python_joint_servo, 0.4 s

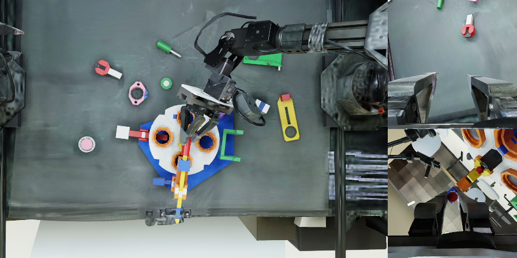R joints -11 16 27 89 70 178, -125 -25 162, -88 40 -25, -9 -66 -75, 16. L joints 33 -70 64 -7 59 60, 72 327 176, 24 -57 -79, -84 29 -46, 40. Camera -122 0 852, 3 -6 -100, 0 -100 6
right.servo_j([-0.194, 0.276, 0.469, 1.560, 1.219, 3.107])
right.gripper.move(0.016)
left.servo_j([0.585, -1.224, 1.109, -0.127, 1.029, 1.052])
left.gripper.move(0.040)

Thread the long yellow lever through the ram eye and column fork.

right.gripper.move(0.000)
left.servo_j([0.545, -1.186, 1.098, -0.135, 1.051, 1.046])
